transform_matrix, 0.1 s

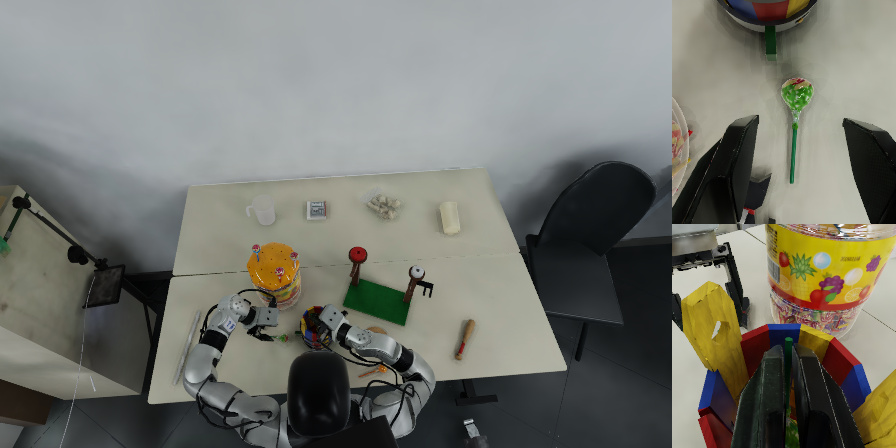R 278 30 143, 55 76 -34, 81 -59 0, 3. L 271 153 66, -13 -54 -83, -98 21 2, 47. Camera -106 -13 1159, 57 -3 -82, -5 -100 0
right matrix: 0.197 0.811 0.551 0.278 0.274 -0.585 0.763 0.030 0.941 0.001 -0.338 0.143; gripper: 0.003
left matrix: -0.164 -0.978 -0.130 0.271 -0.816 0.209 -0.539 0.153 0.555 0.017 -0.832 0.066; gripper: 0.047

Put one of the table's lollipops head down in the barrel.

right matrix: 0.197 0.811 0.551 0.278 0.274 -0.585 0.763 0.030 0.941 0.001 -0.337 0.142; gripper: 0.018
left matrix: -0.166 -0.978 -0.129 0.269 -0.813 0.210 -0.542 0.145 0.557 0.015 -0.830 0.047
